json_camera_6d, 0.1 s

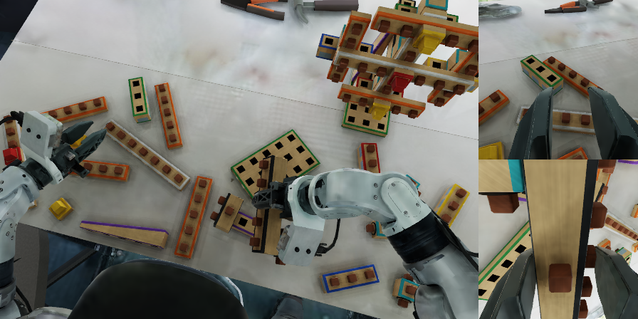R 48 73 578, -48 19 86, -87 -24 -43, 43. L -250 -52 608, 51 -62 60, 85 48 -22, 27. Camera 687, 0 -38 -92
{"right": {"position": [0.048, 0.073, 0.578], "rotation": [-0.126, 0.951, -0.282, -0.867, -0.244, -0.434], "gripper": 0.043}, "left": {"position": [-0.250, -0.052, 0.608], "rotation": [0.156, -0.617, -0.771, 0.848, 0.484, -0.216], "gripper": 0.027}}

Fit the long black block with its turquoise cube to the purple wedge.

{"right": {"position": [0.061, 0.091, 0.588], "rotation": [-0.190, 0.903, -0.386, -0.918, -0.303, -0.256], "gripper": 0.000}, "left": {"position": [-0.250, -0.052, 0.608], "rotation": [0.154, -0.617, -0.771, 0.848, 0.484, -0.218], "gripper": 0.027}}
